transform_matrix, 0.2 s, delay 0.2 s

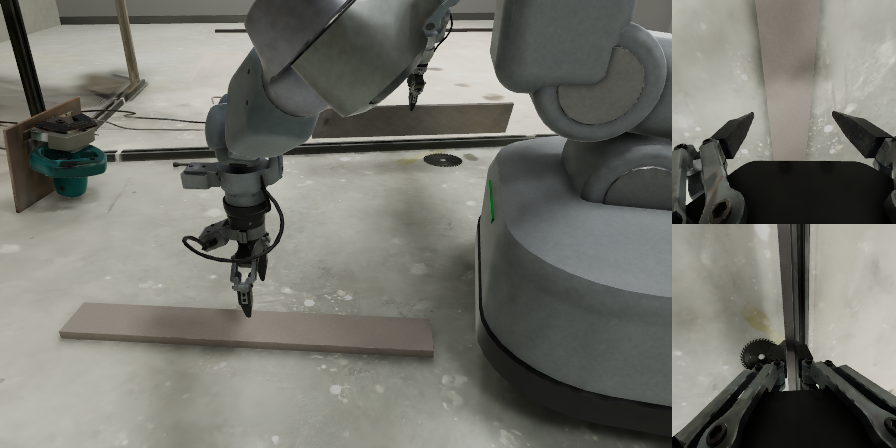R 239 -795 170, 10 -26 -96, 32 -91 28, 11. L 408 155 74, -1 -1 -100, 14 -99 1, 101. Camera 124 785 576, 20 -86 -47, -97 -22 0
right matrix: 0.942 0.319 0.102 0.239 0.334 -0.906 -0.259 -0.795 0.009 0.278 -0.960 0.170; gripper: 0.011
left matrix: 0.990 0.140 -0.006 0.408 0.140 -0.990 -0.008 0.155 -0.007 0.007 -1.000 0.074; gripper: 0.101

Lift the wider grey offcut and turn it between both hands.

right matrix: 0.942 0.319 0.102 0.245 0.335 -0.900 -0.278 -0.850 0.004 0.296 -0.955 0.148; gripper: 0.000
left matrix: 0.990 0.140 -0.001 0.409 0.140 -0.990 -0.004 0.158 -0.002 0.003 -1.000 0.073
